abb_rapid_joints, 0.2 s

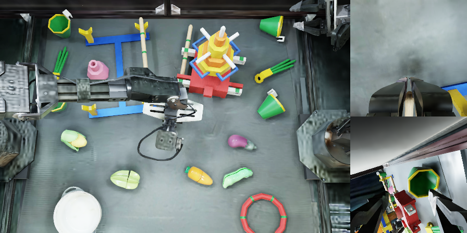R joints -107 23 28 67 75 145, 376 -377 80, 13 88 -45, -30 -40 -87, 58. L joints 10 34 -11 -4 66 109, 74 -23 34, -7 -2 -100, 14 99 -3, 2. Camera -151 -21 908, 26 0 -97, 0 -100 0
T_ROB_R: MoveAbsJ [-107.3,22.6,28.2,67.0,74.8,145.0], vmax, fine, tool0;
T_ROB_R: g_MoveTo 57.6;
T_ROB_L: MoveAbsJ [10.2,33.8,-10.7,-4.3,66.3,108.8], vmax, fine, tool0;
T_ROB_L: g_MoveTo 1.5;

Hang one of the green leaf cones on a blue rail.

T_ROB_R: g_MoveTo 57.2;
T_ROB_L: MoveAbsJ [11.0,34.7,-11.9,-3.9,66.8,109.1], vmax, fine, tool0;
T_ROB_L: g_MoveTo 1.0;
